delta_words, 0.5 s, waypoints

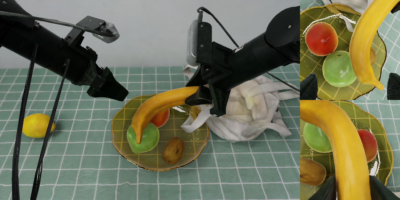R 79 367 375, -54 79 28, 11 -26 96, 30. L -78 337 363, 66 74 13, 50 -30 -81, 64. Camera 546, -1 72 70, 100 2 0

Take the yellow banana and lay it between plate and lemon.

R right 0 close 7 L right 63 down 59 away 1 close 1
